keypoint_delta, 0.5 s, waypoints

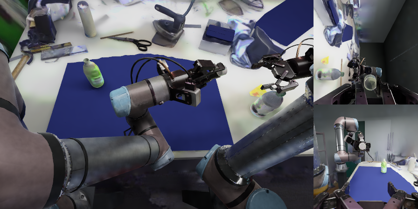R 368 483 358, -97 21 -12, -12 1 99, 87. L 192 397 313, 93 0 36, 0 -100 0, 30. Camera 745, 2 89 45, 100 -2 0

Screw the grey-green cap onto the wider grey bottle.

R368440506538450443483448438 L499499500501512501501488500
